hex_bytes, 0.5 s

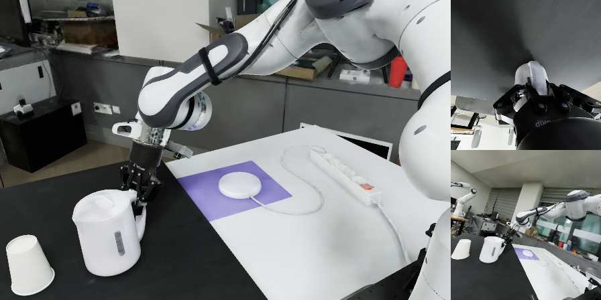R -225 530 735, -25 91 -33, 76 -3 -64, 34. Camera 650, 0 45 89, 100 0 0

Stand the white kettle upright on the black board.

7FF801807800800800FFF
